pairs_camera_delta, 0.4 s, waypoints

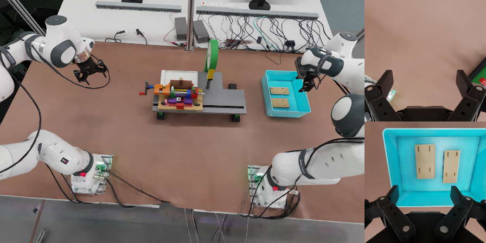R 682 -213 1066, 1 39 92, 5 -92 39, 86. L -448 -218 963, 0 40 92, 85 -48 21, 88. Camera 1113, 1 -41 -91

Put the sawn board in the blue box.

R: position x=+1 y=-5 z=+1 rotation rx=-0.1 ry=+0.0 rz=-0.1 grip=+1 | L: position x=+0 y=+0 z=+0 rotation rx=+0.0 ry=+0.0 rz=+0.0 grip=-1
